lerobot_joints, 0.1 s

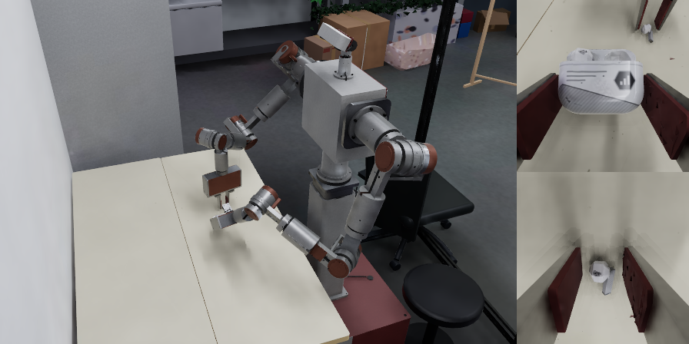R joints 137 -86 -125 -84 31 120 120, 406 -162 20, 0 0 -100, -98 -18 0, 28. L joints -105 -91 138 -105 -34 70 27, 451 -2 73, 14 -74 -65, -98 -18 -1, 53. Camera 827 1413 1290, -28 -78 -56, -94 34 0
{"right_j1.pos": 136.6, "right_j2.pos": -86.1, "right_j3.pos": -124.9, "right_j4.pos": -84.4, "right_j5.pos": 31.5, "right_j6.pos": 119.7, "right_j7.pos": 120.0, "right_grip.pos": 33, "left_j1.pos": -104.7, "left_j2.pos": -90.5, "left_j3.pos": 137.6, "left_j4.pos": -104.6, "left_j5.pos": -33.8, "left_j6.pos": 70.2, "left_j7.pos": 27.4, "left_grip.pos": 64}

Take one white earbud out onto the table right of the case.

{"right_j1.pos": 136.9, "right_j2.pos": -86.3, "right_j3.pos": -124.6, "right_j4.pos": -84.7, "right_j5.pos": 31.6, "right_j6.pos": 120.5, "right_j7.pos": 120.1, "right_grip.pos": 32, "left_j1.pos": -104.9, "left_j2.pos": -90.8, "left_j3.pos": 137.6, "left_j4.pos": -104.6, "left_j5.pos": -33.8, "left_j6.pos": 70.3, "left_j7.pos": 27.2, "left_grip.pos": 16}
